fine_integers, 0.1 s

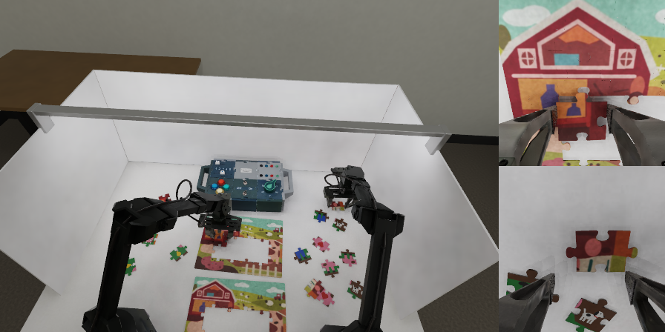R 534 -377 29, -3 1 -100, 4 -100 -1, 65. L 368 85 19, -4 1 -100, -4 -100 -1, 49. Camera -102 -35 935, 68 3 -74, 7 -100 2
53402,-37688,2925,-31334,-632,462,6534,36801,8524,1880,-31344,602,570,4906

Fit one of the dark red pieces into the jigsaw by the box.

53778,-38802,3550,-31358,-350,151,6595,37030,8106,2277,-31432,695,385,3826
